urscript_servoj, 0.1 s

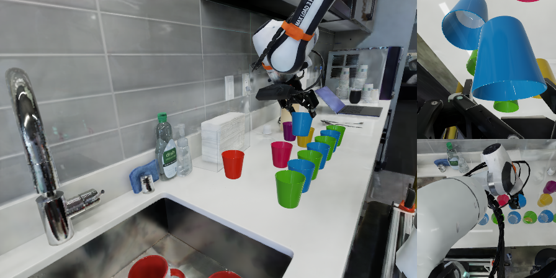R joints -22 7 -11 -131 -42 129 102, 384 -365 180, -28 -45 -85, 94 -31 -14, 78. Camera 103 470 375, 63 -71 -31, -75 -66 -4
servoj([-0.3788, 0.1161, -0.1833, -2.2800, -0.7309, 2.2559, 1.7817])
rq_move(28)

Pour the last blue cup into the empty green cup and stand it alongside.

servoj([-0.3099, -0.0816, -0.1162, -2.4696, -0.6219, 2.1394, 1.8466])
rq_move(147)
